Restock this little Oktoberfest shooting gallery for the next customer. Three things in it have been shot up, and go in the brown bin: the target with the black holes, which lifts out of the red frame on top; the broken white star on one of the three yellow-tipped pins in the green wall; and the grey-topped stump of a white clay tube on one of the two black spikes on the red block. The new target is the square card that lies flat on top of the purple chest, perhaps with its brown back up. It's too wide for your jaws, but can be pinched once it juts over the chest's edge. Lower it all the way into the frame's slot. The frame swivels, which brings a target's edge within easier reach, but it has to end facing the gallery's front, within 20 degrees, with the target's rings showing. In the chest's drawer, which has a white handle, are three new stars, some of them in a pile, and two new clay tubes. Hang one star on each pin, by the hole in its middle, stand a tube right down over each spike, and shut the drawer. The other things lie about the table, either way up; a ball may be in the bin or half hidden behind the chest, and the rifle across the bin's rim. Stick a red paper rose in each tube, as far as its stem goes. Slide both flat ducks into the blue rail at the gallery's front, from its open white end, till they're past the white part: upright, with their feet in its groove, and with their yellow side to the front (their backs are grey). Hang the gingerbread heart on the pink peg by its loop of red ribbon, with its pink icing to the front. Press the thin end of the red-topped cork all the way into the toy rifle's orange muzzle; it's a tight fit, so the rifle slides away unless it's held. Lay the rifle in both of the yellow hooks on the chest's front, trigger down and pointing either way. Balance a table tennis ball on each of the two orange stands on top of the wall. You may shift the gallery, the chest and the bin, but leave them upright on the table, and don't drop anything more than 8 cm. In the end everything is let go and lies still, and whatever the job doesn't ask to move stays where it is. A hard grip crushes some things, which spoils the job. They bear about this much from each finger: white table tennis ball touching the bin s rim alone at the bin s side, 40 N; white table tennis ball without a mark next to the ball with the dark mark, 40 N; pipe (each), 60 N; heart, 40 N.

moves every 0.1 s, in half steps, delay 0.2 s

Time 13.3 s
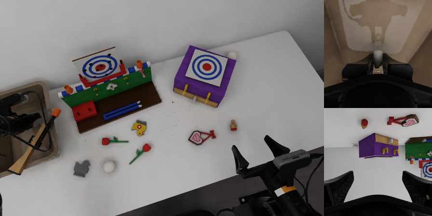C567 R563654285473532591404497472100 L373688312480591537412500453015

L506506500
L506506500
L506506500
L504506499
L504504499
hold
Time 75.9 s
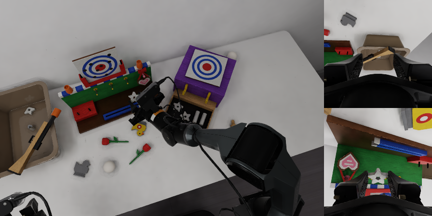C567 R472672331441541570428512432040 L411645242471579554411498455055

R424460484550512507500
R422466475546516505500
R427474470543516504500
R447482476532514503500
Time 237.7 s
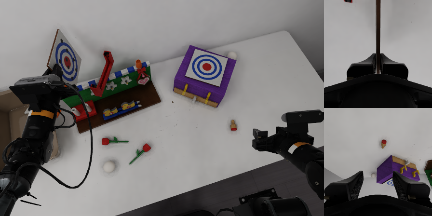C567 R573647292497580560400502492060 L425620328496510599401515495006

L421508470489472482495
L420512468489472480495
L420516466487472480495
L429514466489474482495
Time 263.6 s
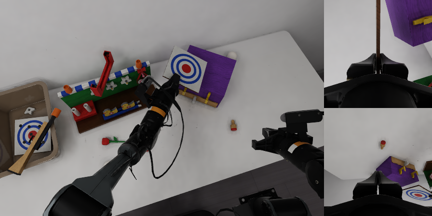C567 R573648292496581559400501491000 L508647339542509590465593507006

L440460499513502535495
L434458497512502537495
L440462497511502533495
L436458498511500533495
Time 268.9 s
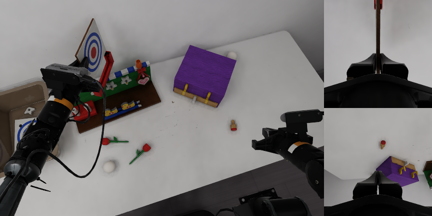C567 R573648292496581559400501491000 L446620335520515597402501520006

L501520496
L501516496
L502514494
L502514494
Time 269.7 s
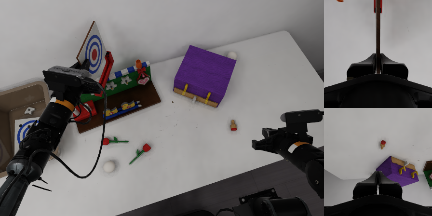C567 R573648292496581559400501491000 L446622335520516597402501520006

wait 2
L500504500
L500508500
L500510500
L500512500
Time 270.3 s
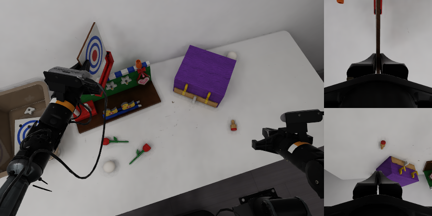C567 R573648292496581559400501491000 L446623334520516597402501520006

L500514500
L500514500
L500514500
L502514501
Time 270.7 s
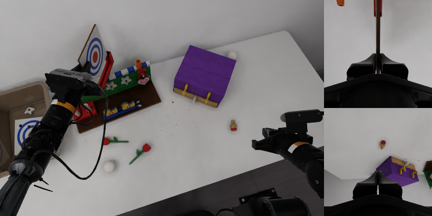C567 R573648292496581559400501491000 L446625334520516597402500520006

L502514501
L502514501
L500520500
L500526500498500501495
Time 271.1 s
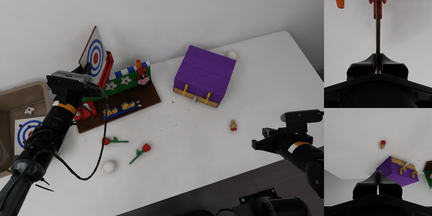C567 R573648292496581559400501491000 L445626334520515597402500520006

L500532500
L500536500
L500542500
L500546500
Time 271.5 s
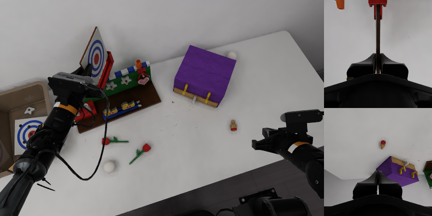C567 R573648292496581559400501491000 L446627334521514597402500521006

L500540500
L500534500
L500530500
L500528500498500501495
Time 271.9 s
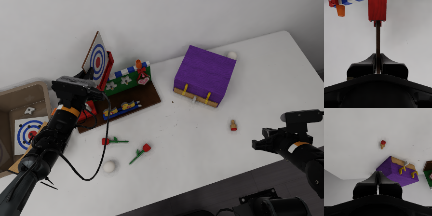C567 R573648292496581559400501491000 L445632335520515597402500521006

L500528500
L502526501
L502518501
L501512498
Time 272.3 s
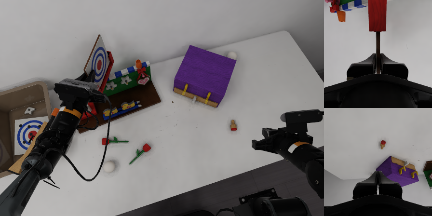C567 R573648292496581559400501491000 L446636335521515597402500521006

L501508498
L501506498
L500506500
L500506500
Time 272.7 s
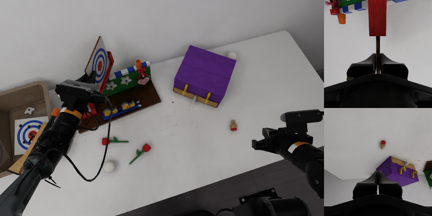C567 R573648292496581559400501491000 L446637335521515597402499521006

L500506500
L500506500
L500506500
L500506500
L500506500
L500504500
L500504500
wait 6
L500502500500500500527
L500502500500500500527
L500502500500500500519
hold
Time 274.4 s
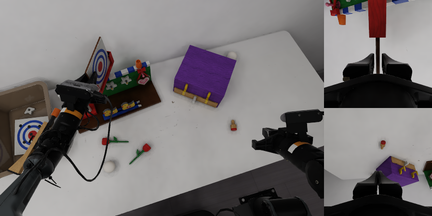C567 R573648292496581559400501491000 L446637335521516597402500521021

L500496500
L500496500
L500496500
L489496503
L477496508
L466496511
L461492513
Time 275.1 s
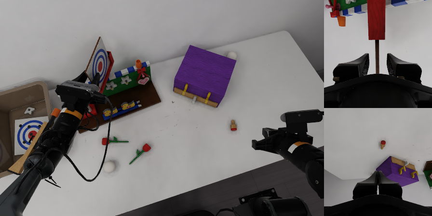C567 R573648292496581559400501491000 L445638335520517596402499521032

L473486513
L475486515
L472486519
L469486520
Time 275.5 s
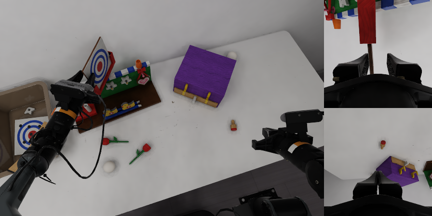C567 R573648292496581559400501491000 L441639335521518596402499522032

L472486517
L476486518
L477486520
L477486522
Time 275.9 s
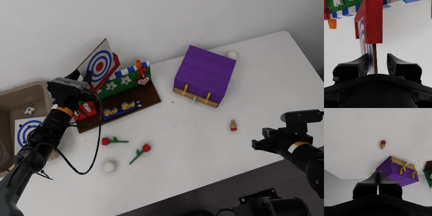C567 R573648292496581559400501491000 L438639337522517596402499522032

L477486520
L480486517
L484488512
L485488508
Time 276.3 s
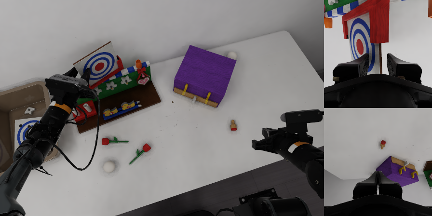C567 R573648292496581559400501491000 L437639340522517596403499522032

L488488507
L486488506
L486488506
L488488507
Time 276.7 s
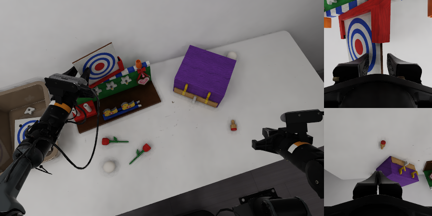C567 R573648292496581559400501491000 L437639340522517596403499522032

L490490505
L493492502
L496496501
hold
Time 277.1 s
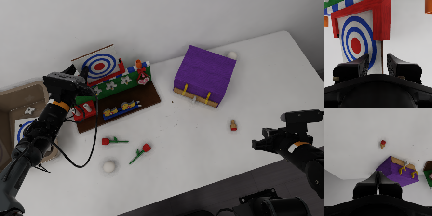C567 R573648292496581559400501491000 L435638341521516596402499521032

hold
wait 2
R500500500500502500532 L497496474
R500500500500502500532 L491492452
R500500500500502500520 L489490426
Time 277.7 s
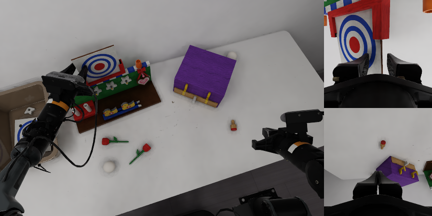C567 R573648292496581559400501491000 L435638341521516596402499521032

L494490415498500499500
L502494423
L499502425491494502500
L495508419485488502500
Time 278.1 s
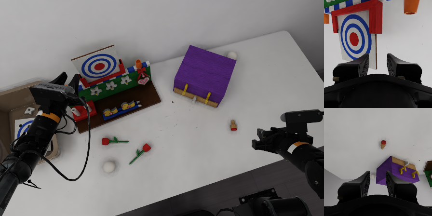C567 R573648292496581559400502492032 L430636331518516597402501518032

L490512416480482503500
L484520414478480504500
L484528412475480505500
L488530415474482505500
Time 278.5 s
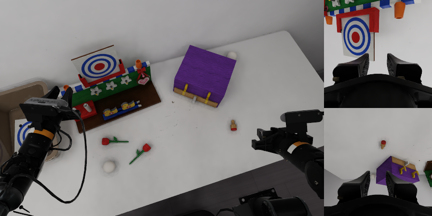C567 R573648292496581559400502492032 L427634318509522597400503509032

R492500512493502504500 L488532415474484505500
R482500526488506507500 L486532414474484505500
R475500534483508508500 L486534414474484505500
R466512538477512508500 L482534413471484506500
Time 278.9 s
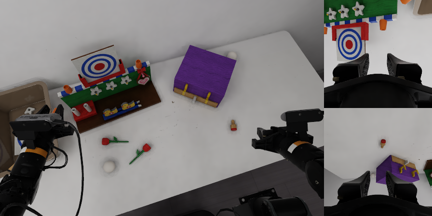C567 R572646293496580559400501492032 L422636305496534594400502495032

R461520539473514507500 L479536410471484506500
R456524541471516506500 L477536410471484506500
R473520527479512502500 L488530436477490506500
R468522530480514503500 L486526435477490506500
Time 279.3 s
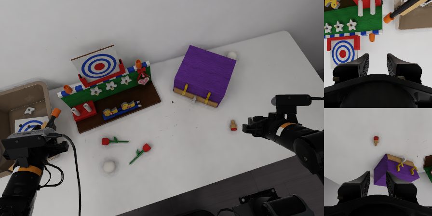C567 R566646300495586551400495498032 L418639291485546588401499484032

R460528536479518502500 L482524426475490505500
R449528545477522501500 L476526412474486505500
R447532547475524501500 L473526407472486502500
R445536546477526499500 L476524405471486500500
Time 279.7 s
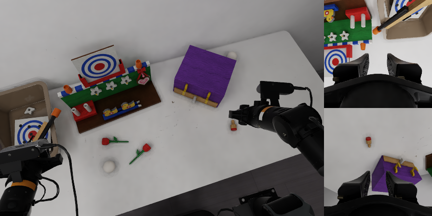C567 R559649307496591542400493507032 L414641281477554581403495475032

R445538546478528498500 L480520406471486498500
R447542545480528496500 L484518406475484495500
R450544542483528495500 L489514405475484493500
R456544537485526494500 L495514413478484491500
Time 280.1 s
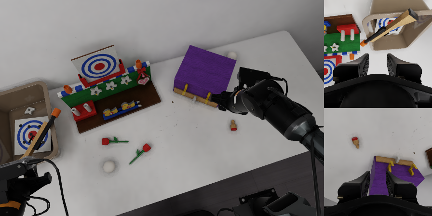C567 R549653316501594533402493521032 L409641266469564570406492466032

R470536524487520494500 L501514434483490493500
R485538516491514495500 L509514448487494494500
R493540510493510494500 L514514458490498493500
R497540510493508494500 L516516461490500493500
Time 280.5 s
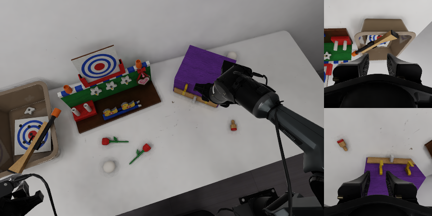C567 R540659323505596528406495534032 L407642253466572560410494457032

R497536510495506494500 L517518465489502495500
R497530510495504496500 L515518469491504495500
R498526508 L514520473490502497500
R498526506 L514520475490504497500
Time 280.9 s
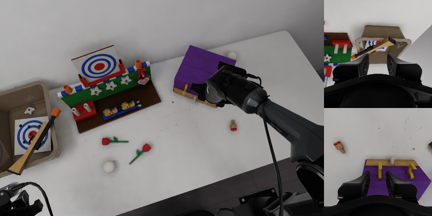C567 R539663325508596525407498537032 L408642248467575558411496454032

R498524506497504497500 L513520477490502497500
R498524506 L511520476490504497500
R498522506 L510520480492502498500
R499518502 L509520484492504500500
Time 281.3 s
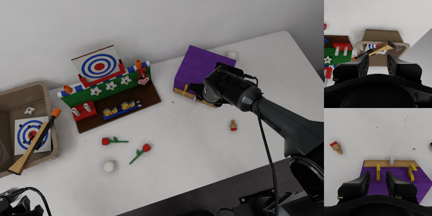C567 R539666326509596525408499539032 L410643245468577556412498453032

R502514501 L507518490494504500500
R502512499 L507516492494504500500
R502510499 L506514493496504501500
R503510497 L506514493496504501500
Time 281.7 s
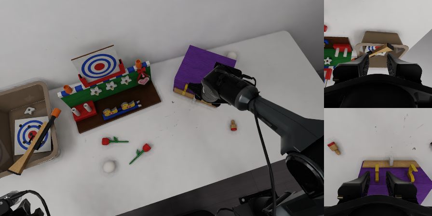C567 R538667327509596525408499539032 L410643243469577555412498453032

R503510497 L506512495496504501500
R503510497 L503508497
R503508497 L501504498
R502504499
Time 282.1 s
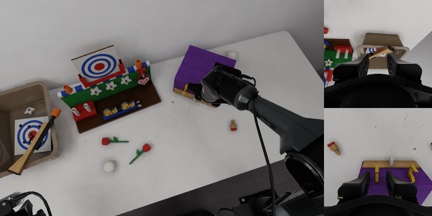C567 R538668327510596524408499539032 L411644243469578555411498454032

hold
hold
hold
R503516503
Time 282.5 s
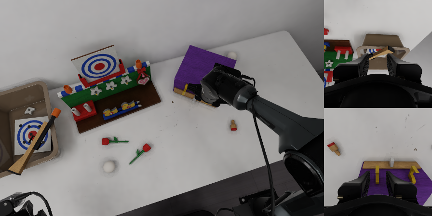C567 R538668327510597524408500539032 L411645242470578555411497454032

R507528506
R508534509
R508534507
R508524507
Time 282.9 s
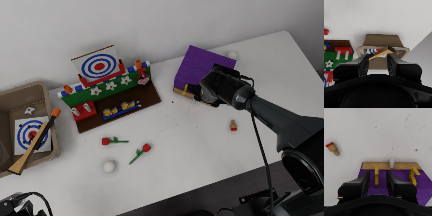C567 R538671327510597524408500539032 L411645242470578555411497454032

R509520505
R509518505
R509520505
R509522505
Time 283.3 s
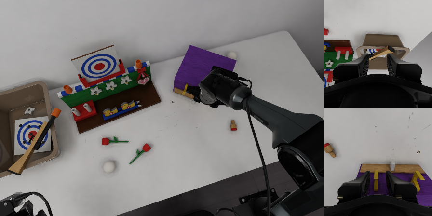C567 R538674328510597524408500538032 L411645242470578555411497454032

R509522505
R507516504
R508510502
R508506500
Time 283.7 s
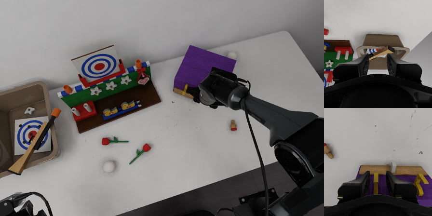C567 R538677329510597524408500538032 L411645242470578555411497454032

R508504500
R508504500
R508504500
R506502500
hold
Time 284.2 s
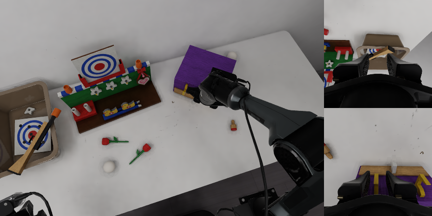C567 R539678329510597524408500538032 L411645242470578555411497454032

hold
R500500500500502500468
R500500500500502500468
R500500500500502500484
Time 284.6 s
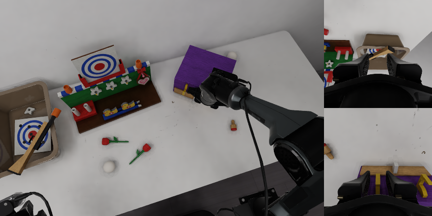C567 R539678329510597524408500539032 L411645242470578555411497454032

R500500500500500500493
R500500500500500500493
R500500500500500500493
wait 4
R494500486
R489500474
R487502459500504500493
R483502445
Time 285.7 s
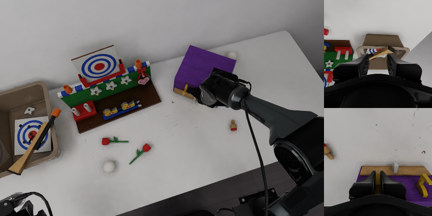C567 R540678329510596524408500540008 L411645242470578555411497455032

R479502431496506501493
R477502424493506502493
R475502422493504502493
R477502424494504500493
